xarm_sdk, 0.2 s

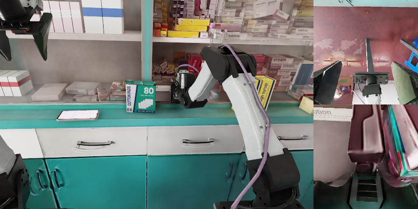R 615 -163 18, 97 6 -22, 6 -100 1, 27. L 275 315 293, 45 -1 -89, 2 -100 2, 87. Camera -250 8 406, 89 -8 -44, -7 -100 3
right.set_servo_cartesian([614.9, -163.2, 18.3, 178.2, -77.4, 5.4])
right.set_gripper_position(268)
left.set_servo_cartesian([275.3, 314.7, 293.3, 178.8, -27.0, 1.4])
left.set_gripper_position(850)

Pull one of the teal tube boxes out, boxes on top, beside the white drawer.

right.set_servo_cartesian([614.8, -163.3, 53.1, 178.1, -77.3, 5.5])
right.set_gripper_position(203)
